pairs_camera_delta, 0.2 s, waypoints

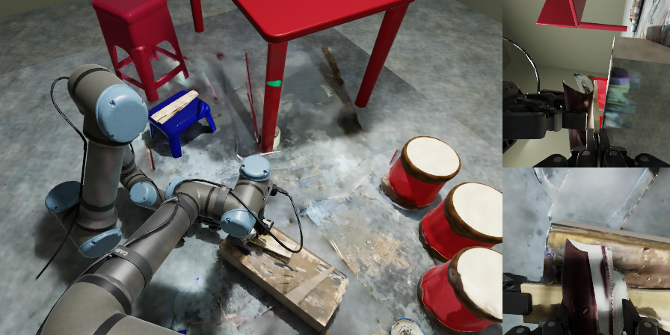R -3 202 981, -2 64 77, 89 36 -28, 51. L -74 191 1021, 89 26 -38, 8 72 68, 5. Camera 1034, 0 -59 -81

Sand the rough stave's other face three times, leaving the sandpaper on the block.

R: position x=-8 y=-1 z=+2 rotation rx=-0.1 ry=-0.1 rz=+0.3 grip=-40 | L: position x=+0 y=+0 z=+0 grip=-5
